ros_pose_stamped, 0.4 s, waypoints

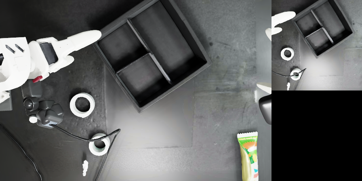R 20 -170 87, 3 42 -91, -95 -26 -15, 85. L 53 154 83, 13 -47 -87, -43 76 -48, 82. Camera 36 62 522, -10 -3 -99, 1 -100 3
right_pose: {position: {x: 0.0195, y: -0.1699, z: 0.0874}, orientation: {x: -0.786, y: 0.579, z: 0.117, w: 0.182}}
right_gripper: {position: 0.0851}
left_pose: {position: {x: 0.0528, y: 0.1538, z: 0.0827}, orientation: {x: -0.233, y: 0.938, z: -0.255, w: 0.008}}
left_gripper: {position: 0.0818}

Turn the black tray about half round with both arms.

right_pose: {position: {x: 0.0072, y: -0.1295, z: 0.0824}, orientation: {x: -0.809, y: 0.543, z: 0.122, w: 0.190}}
right_gripper: {position: 0.0706}
left_pose: {position: {x: 0.0765, y: 0.1245, z: 0.0854}, orientation: {x: -0.073, y: 0.968, z: -0.230, w: 0.066}}
left_gripper: {position: 0.0663}
